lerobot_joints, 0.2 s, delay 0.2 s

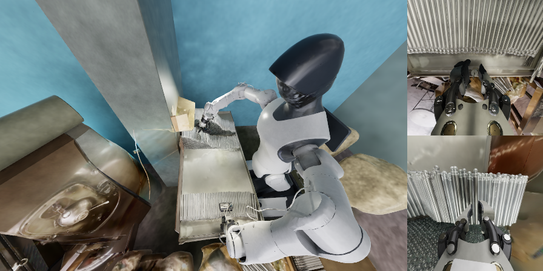R joints -31 -21 26 -102 -73 -43 27, 487 -289 179, 48 27 -83, 86 6 51, 12. L joints 136 48 -83 -94 42 -26 26, 340 375 139, 2 -38 -93, -100 -3 -1, 17. Camera 476 444 1009, -4 -64 -77, -100 6 -1
{"right_j1.pos": -31.1, "right_j2.pos": -21.3, "right_j3.pos": 26.3, "right_j4.pos": -102.5, "right_j5.pos": -72.9, "right_j6.pos": -42.6, "right_j7.pos": 27.0, "right_grip.pos": 10, "left_j1.pos": 136.1, "left_j2.pos": 48.4, "left_j3.pos": -82.6, "left_j4.pos": -94.2, "left_j5.pos": 42.3, "left_j6.pos": -26.0, "left_j7.pos": 26.5, "left_grip.pos": 14}

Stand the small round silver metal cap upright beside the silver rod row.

{"right_j1.pos": -31.1, "right_j2.pos": -21.3, "right_j3.pos": 26.3, "right_j4.pos": -102.5, "right_j5.pos": -72.9, "right_j6.pos": -42.6, "right_j7.pos": 27.0, "right_grip.pos": 8, "left_j1.pos": 146.4, "left_j2.pos": 46.4, "left_j3.pos": -88.2, "left_j4.pos": -87.9, "left_j5.pos": 44.0, "left_j6.pos": -24.1, "left_j7.pos": 26.9, "left_grip.pos": 1}
